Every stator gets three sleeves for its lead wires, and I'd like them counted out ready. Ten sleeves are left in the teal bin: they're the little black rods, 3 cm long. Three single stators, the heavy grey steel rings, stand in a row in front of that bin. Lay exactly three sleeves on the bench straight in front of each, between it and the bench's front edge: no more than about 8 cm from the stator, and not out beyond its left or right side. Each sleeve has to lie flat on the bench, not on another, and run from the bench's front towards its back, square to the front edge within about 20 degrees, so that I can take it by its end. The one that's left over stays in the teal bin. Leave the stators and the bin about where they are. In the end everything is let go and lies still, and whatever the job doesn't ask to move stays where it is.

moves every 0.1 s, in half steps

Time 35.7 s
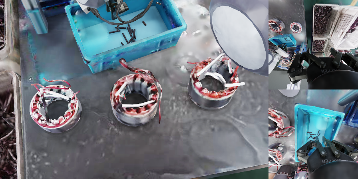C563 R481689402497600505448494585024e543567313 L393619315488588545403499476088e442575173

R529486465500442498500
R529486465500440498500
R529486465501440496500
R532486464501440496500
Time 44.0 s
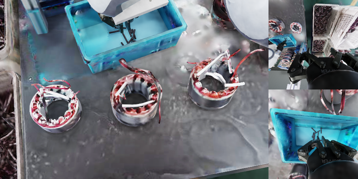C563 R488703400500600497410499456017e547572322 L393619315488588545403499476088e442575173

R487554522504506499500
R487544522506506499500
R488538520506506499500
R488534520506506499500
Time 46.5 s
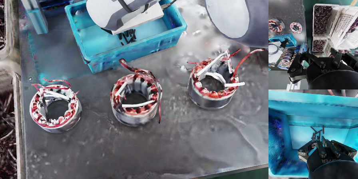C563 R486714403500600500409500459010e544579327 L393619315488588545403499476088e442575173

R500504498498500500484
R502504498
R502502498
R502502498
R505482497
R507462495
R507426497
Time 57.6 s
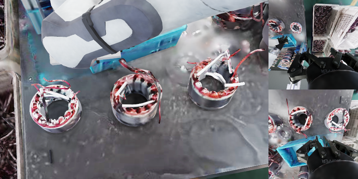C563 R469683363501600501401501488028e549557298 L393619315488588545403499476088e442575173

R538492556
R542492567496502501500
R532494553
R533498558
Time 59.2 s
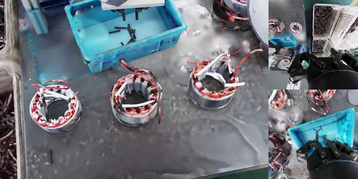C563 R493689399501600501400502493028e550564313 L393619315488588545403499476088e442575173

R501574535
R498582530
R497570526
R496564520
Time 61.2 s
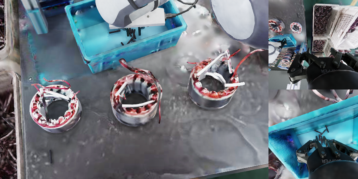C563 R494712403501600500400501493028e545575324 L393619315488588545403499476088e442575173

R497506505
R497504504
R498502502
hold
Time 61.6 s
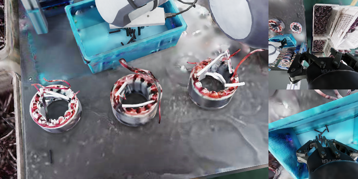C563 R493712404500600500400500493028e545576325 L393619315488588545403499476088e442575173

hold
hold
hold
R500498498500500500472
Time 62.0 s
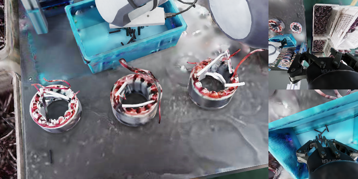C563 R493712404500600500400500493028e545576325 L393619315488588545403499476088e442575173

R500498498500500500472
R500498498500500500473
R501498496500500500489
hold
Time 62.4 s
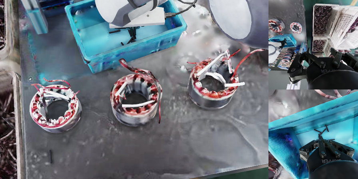C563 R493712404500600500400500493004e545576325 L393619315488588545403499476088e442575173

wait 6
R501482494
R502466492
R495430495
R491398494
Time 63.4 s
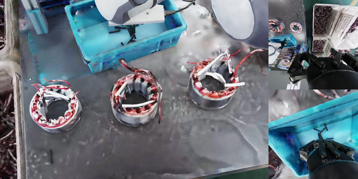C563 R493709405500600501400500493004e545574323 L393619315488588545403499476088e442575173

R485372495
R478360496
R477374502
R476398506
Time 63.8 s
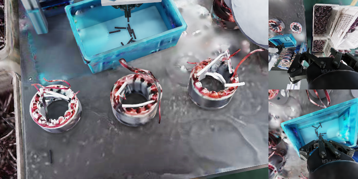C563 R490692405499600501400500492004e548568318 L393619315488588545403499476088e442575173

R483440505
R487472502
R494494501
R496500499
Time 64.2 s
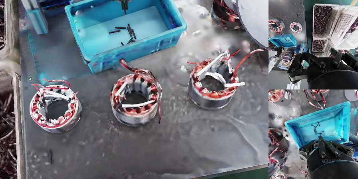C563 R489685405499600501400499492004e549566316 L393619315488588545403499476088e442575173

R496500501
R496500501
R496500501
R495500503
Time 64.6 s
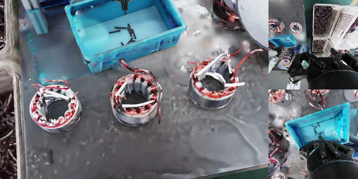C563 R489685405500600500400500492004e549566316 L393619315488588545403499476088e442575173

R495500505
R497502505
R499504506
R501504504
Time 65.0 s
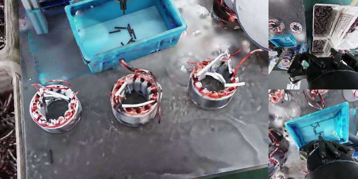C563 R488685405500600500400500493004e549567316 L393619315488588545403499476088e442575173

R502504502
hold
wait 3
R491488474
R478480449500498500496
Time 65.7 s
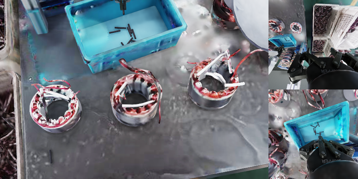C563 R487685405500600500400500493004e548567316 L393619315488588545403499476088e442575173

R480478447
R478480426
R481482411500496500496
R480484396
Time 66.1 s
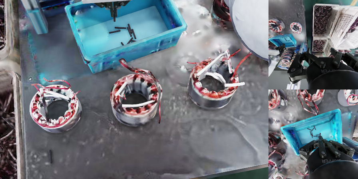C563 R481684397501600499400500492004e547565313 L393619315488588545403499476088e442575173

R477486389
R475486389502496502496
R475488391504496503496
R490488418504496503496
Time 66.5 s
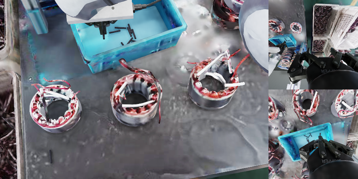C563 R475684383501600498400501490004e547562307 L393619315488588545403499476088e442575173

R489490420
R488490418504496501496
R482490409504496501496
R489490424504496501496
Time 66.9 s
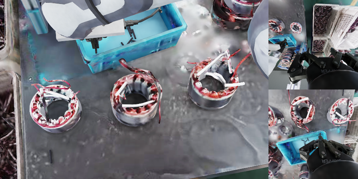C563 R470683373501600497401501489004e547560303 L393619315488588545403499476088e442575173

R487490422505496503496
R487490420505496503496
R483490409505496503496
R492490427506496501496
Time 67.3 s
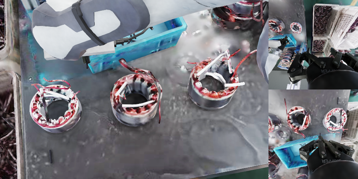C563 R465683362500600497401500488004e546559300 L393619315488588545403499476088e442575173

R489490422506496501496
R489490422506496501496
R483490413506496501496
R491490431506496501496
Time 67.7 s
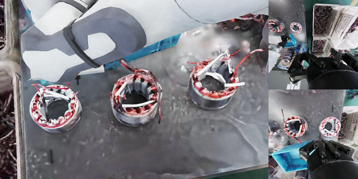C563 R460683351501600497401500487004e546558296 L393619315488588545403499476088e442575173

R490490429506494501496
R490490427506494501496
R486492418506494501496
R493492435508496502496
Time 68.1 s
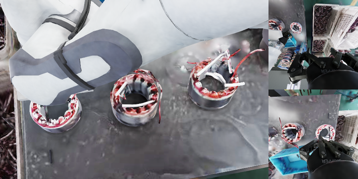C563 R455683340501600496401500486004e545557293 L393619315488588545403499476088e442575173

R491492431508496502496
R490492429508496502496
R485494420508494502496
R494494440508494502496
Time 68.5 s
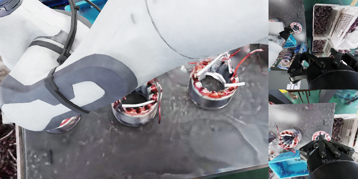C563 R451683329501600496401500485004e544557291 L393619315488588545403499476088e442575173

R497514444508494502496
R500536451508494502496
R498554451508494502496
R496576456508494502496
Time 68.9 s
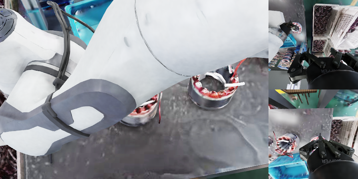C563 R449687321500600497401500484004e542557290 L393619315488588545403499476088e442575173

R494594466508494502496
R495604475506494501496
R498580487504494501496
R501576496504494501496
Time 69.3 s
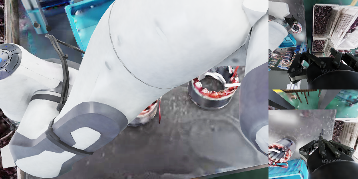C563 R447699317500600497401500483004e537561292 L393619315488588545403499476088e442575173

R502572502506496501496
R501562506506496501496
R499556504506496501496
R498544502505496503496
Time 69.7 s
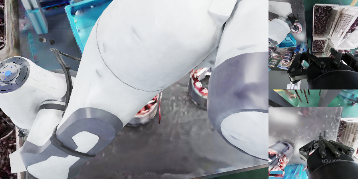C563 R448709317501600498401501483004e532565296 L393619315488588545403499476088e442575173

R495532503505496503496
R495522503505496503496
R495514503504494503496
R497508504504494503496
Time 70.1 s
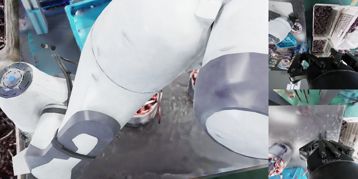C563 R448713317501600498401501483004e530567297 L393619315488588545403499476088e442575173

R497506504504494503496
R497504504505494503516
R497502504505494503516
R504458501504494503516
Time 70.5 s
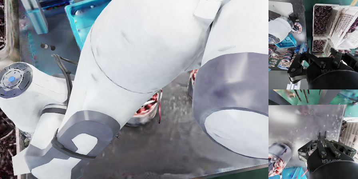C563 R448713317501600498401500483017e530566296 L393619315488588545403499476088e442575173

R508414500504494503506
R515370507504494501500
R524338513502492500500
R542334535500492500514
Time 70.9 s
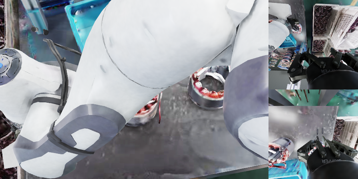C563 R446699319500600500402500482020e536562293 L393619315488588545403499476088e442575173

R554344556500490500514
R566394570498490500513
R568442577498492500500
R567478574496492499500
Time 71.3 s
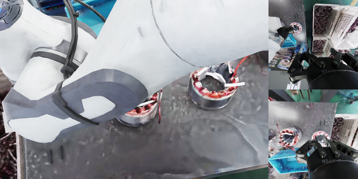C563 R452682332500600502402500480034e546556289 L393619315488588545403499476088e442575173

R552498547496492499500
R550502547496492501500
R549500549496492501500
R553498562496492501500
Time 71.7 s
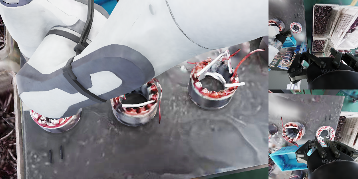C563 R458682341501600502402501479034e548555291 L393619315488588545403499476088e442575173

R544498547496492501500
R543498551496492501500
R540498555496492501500
R544498568496492501500
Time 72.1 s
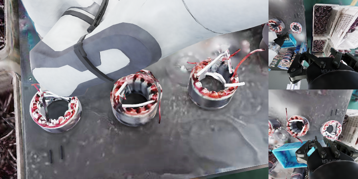C563 R465682351501600502403501478034e549555293 L393619315488588545403499476088e442575173

R533496551495494503500
R531498557495494503500
R531500559495492503500
R535502570494492501500
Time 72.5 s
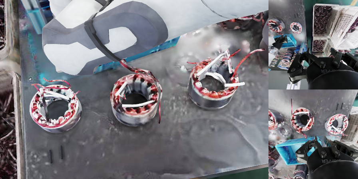C563 R470682361501600502403501477034e550556296 L393619315488588545403499476088e442575173

R526504554494492501500
R527504558494492501500
R528504563493492503500
R535502572493492503500
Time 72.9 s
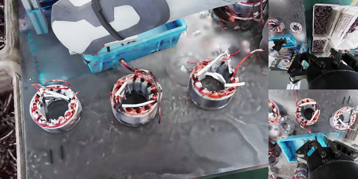C563 R475682371501600502403501476034e550557299 L393619315488588545403499476088e442575173

R526502556493492503500
R529502559496492501500
R528502563496492501500
R533502572496492501500
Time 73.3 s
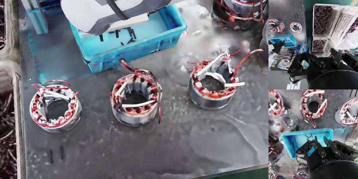C563 R480682381501600502403501475034e550559303 L393619315488588545403499476088e442575173

R526502556494492501500
R529508561493492503500
R528512565493492503500
R532516574495492503500
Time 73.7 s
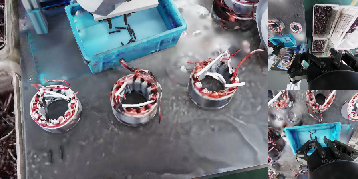C563 R485683391501600502404502473034e550561308 L393619315488588545403499476088e442575173

R532536574495492503500
R527554569495492503500
R522568564495492503500
R512584551495492503500
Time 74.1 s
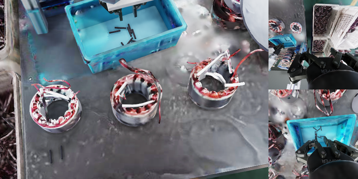C563 R491689401502600501404502472034e549566315 L393619315488588545403499476088e442575173

R504592544497492505500
R499592535497494505500
R497570524499494506500
R495558515499494506500
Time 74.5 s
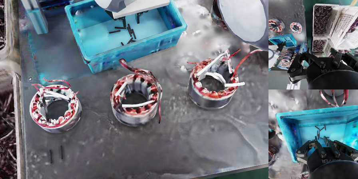C563 R492703405502600500404502472034e546572322 L393619315488588545403499476088e442575173

R494546509499494504500
R495540505499494504500
R497534505499494504500
R497530504499494504500
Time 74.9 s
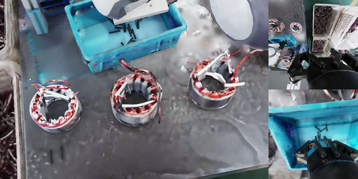C563 R492709405502600499404502472034e545576324 L393619315488588545403499476088e442575173

R499524504501494504500
R499522504501494504500
R499514504501494504500
R500512502499494504500
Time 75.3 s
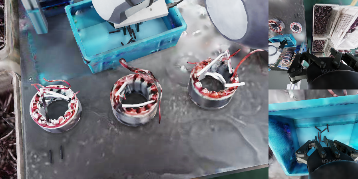C563 R492712405502600500404501472034e544577326 L393619315488588545403499476088e442575173

R500512502499494504500
R500510502499494504500
R500512502501494504500
R499510504501494504500
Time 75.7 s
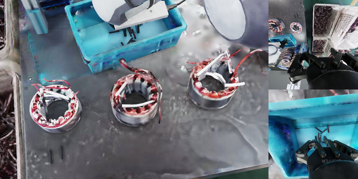C563 R492713405502600500404501472034e544578326 L393619315488588545403499476088e442575173

R500510502501494504500
R500506502499494504500
R500506500499494504500
R500506500499494504500
R500506500499494504500
R500506500499494504500
R500506500499494504500
